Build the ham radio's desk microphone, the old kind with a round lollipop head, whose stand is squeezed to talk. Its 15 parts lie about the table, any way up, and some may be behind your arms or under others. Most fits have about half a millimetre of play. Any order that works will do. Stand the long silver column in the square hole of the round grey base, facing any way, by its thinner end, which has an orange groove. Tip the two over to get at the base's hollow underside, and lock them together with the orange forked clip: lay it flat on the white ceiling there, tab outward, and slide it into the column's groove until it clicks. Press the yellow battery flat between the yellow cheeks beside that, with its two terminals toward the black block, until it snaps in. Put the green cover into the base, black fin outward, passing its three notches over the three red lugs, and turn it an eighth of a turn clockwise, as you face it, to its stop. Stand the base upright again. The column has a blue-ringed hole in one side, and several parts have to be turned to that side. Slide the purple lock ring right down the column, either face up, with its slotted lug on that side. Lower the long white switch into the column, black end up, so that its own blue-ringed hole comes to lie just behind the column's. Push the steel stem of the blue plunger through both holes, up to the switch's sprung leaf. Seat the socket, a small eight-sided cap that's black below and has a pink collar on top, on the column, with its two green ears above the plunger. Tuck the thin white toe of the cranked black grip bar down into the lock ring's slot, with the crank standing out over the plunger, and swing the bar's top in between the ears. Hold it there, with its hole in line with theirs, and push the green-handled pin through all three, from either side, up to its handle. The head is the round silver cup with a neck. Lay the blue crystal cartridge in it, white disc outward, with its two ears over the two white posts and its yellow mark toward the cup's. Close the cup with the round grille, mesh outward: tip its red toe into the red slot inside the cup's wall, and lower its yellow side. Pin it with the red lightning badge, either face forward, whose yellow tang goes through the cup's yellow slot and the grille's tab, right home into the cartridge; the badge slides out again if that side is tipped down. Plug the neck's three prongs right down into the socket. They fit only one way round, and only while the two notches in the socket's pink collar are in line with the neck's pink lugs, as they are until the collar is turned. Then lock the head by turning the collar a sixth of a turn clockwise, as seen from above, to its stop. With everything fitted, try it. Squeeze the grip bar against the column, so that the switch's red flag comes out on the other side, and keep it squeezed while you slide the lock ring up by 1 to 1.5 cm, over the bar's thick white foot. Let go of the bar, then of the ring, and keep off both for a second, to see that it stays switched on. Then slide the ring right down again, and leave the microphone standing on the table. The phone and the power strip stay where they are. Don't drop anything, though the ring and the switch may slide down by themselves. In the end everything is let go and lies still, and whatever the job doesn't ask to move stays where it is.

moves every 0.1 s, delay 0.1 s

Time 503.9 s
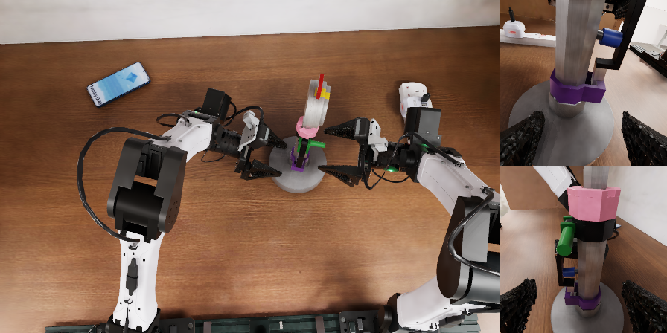C569 R536689333404517520520500598078 L518710334595523477481482403076

L481466515518501491500
L491472517520501490500
L498478512516501491500
L499480509511500493500
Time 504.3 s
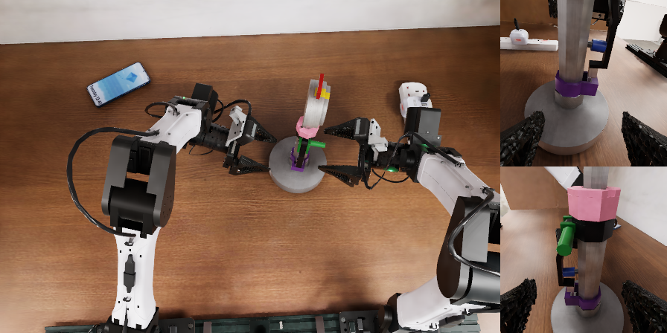C569 R536689333404517520520500598078 L513707336595522477479489403076

L499480509509500493500
L500479508507499494500
L500481508507499495500
L498485505504499497500
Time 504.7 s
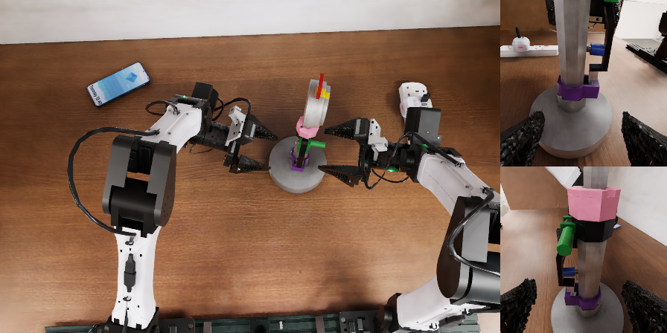C569 R536689333404517520520500598078 L513705337595520477478495403076

L498487503
L499488503
L500489502
L500490501
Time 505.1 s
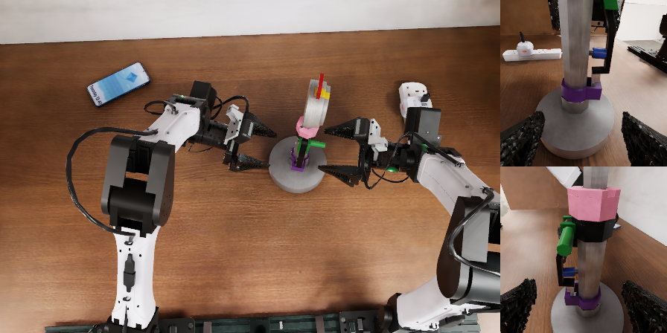C569 R536689333404517520520500598078 L513704337596518478479497402076

L500493501
L500497501
hold
hold
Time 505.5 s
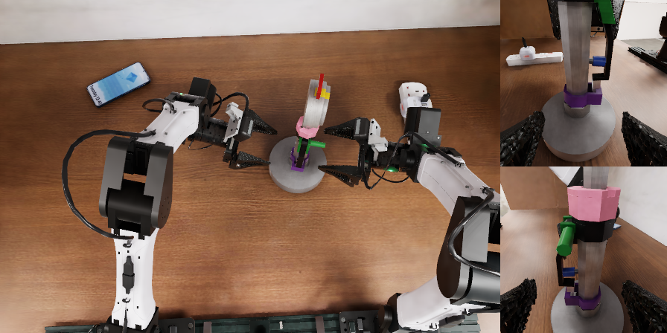C569 R536689333404517520520500598078 L513702338596518479479499402076

hold
hold
hold
hold
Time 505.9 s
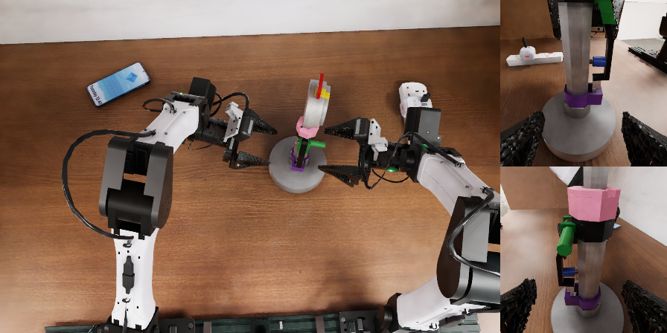C569 R536689333404517520520500598078 L513702338596518479479499402076

hold
hold
hold
hold
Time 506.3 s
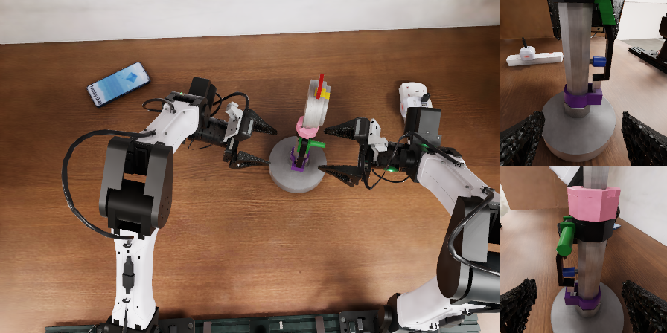C569 R536689333404517520520500598078 L513701338596518479479499402076

hold
hold
hold
hold
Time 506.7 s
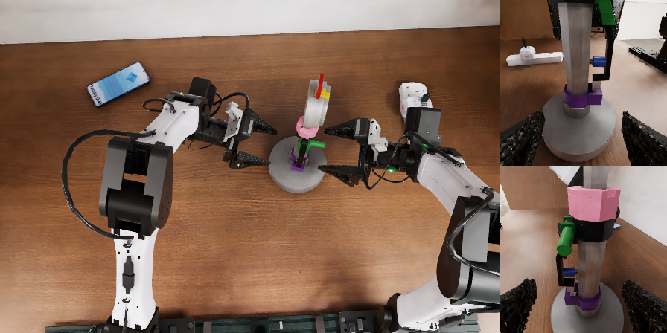C569 R536689333404517520520500598078 L513701338596518479479499402076

done
